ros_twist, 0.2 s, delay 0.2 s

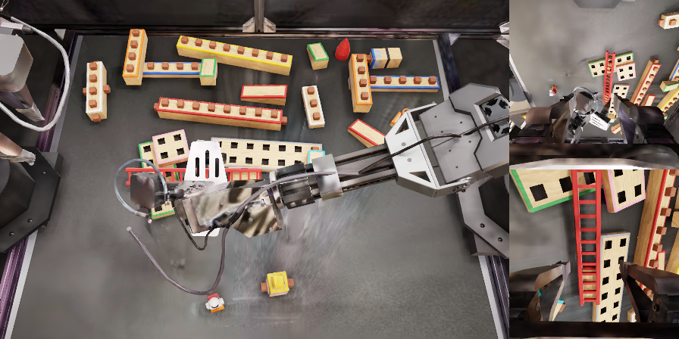R 30 78 67, 56 5 -83, 83 -1 56, 53. L -8 288 281, 0 -31 -95, 100 1 0, 49. Camera -254 2 729, 41 0 -91, 1 -100 0

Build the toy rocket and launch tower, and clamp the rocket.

right_twist: {linear: {x: 0.009, y: -0.006, z: -0.028}, angular: {x: -0.02, y: 0.00, z: -0.01}}
right_gripper: {position: 0.053}
left_twist: {linear: {x: 0.000, y: 0.000, z: 0.000}, angular: {x: 0.00, y: 0.00, z: 0.00}}
left_gripper: {position: 0.050}
